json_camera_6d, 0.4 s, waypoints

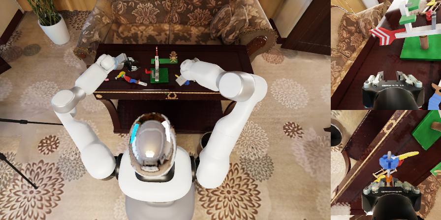R 176 -218 1189, 19 -8 98, -65 -76 7, 20. L -191 -323 1327, 52 -16 84, 36 93 -4, 37. Camera 1054, 1 -49 -87
{"right": {"position": [0.176, -0.218, 1.189], "rotation": [-0.736, 0.647, 0.196, -0.649, -0.758, 0.065], "gripper": 0.020}, "left": {"position": [-0.191, -0.323, 1.327], "rotation": [0.776, -0.325, -0.540, 0.361, 0.932, -0.042], "gripper": 0.037}}

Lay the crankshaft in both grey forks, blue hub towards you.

{"right": {"position": [0.047, -0.226, 1.166], "rotation": [-0.382, 0.922, 0.064, -0.921, -0.386, 0.049], "gripper": 0.000}, "left": {"position": [-0.200, -0.283, 1.302], "rotation": [0.942, -0.037, -0.335, -0.021, 0.986, -0.168], "gripper": 0.035}}
